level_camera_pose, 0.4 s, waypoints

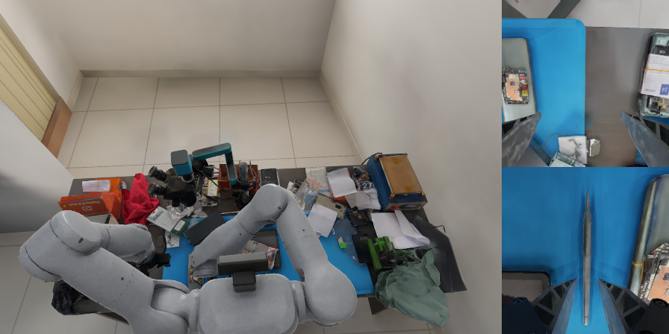R -160 1226 326, -1 99 14, -100 0 -9, 22. L -365 1116 318, 0 100 0, -100 0 -8, 82. Camera 1244, -1 83 56, 100 1 0
R460807332499599514400500491022 L409779329500600500400500492082

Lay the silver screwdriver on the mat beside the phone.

R463795332499599514400500491062 L409779329500600500400500492083
